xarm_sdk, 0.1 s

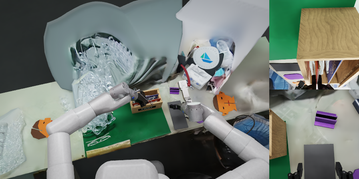R 470 -288 84, 50 5 -87, 11 -99 0, 67. L 495 -102 104, 9 -55 -83, 99 15 1, 3. Camera 73 -12 1133, 44 -2 -90, -6 -100 -1
right.set_servo_cartesian([469.6, -287.5, 83.6, -179.9, -30.0, 6.1])
right.set_gripper_position(809)
left.set_servo_cartesian([495.3, -102.0, 104.3, 179.6, 34.0, 98.3])
left.set_gripper_position(34)

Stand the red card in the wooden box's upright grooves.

right.set_servo_cartesian([469.6, -287.4, 83.8, -179.9, -29.9, 6.0])
right.set_gripper_position(814)
left.set_servo_cartesian([494.6, -102.0, 99.3, 179.6, 33.9, 98.3])
left.set_gripper_position(0)
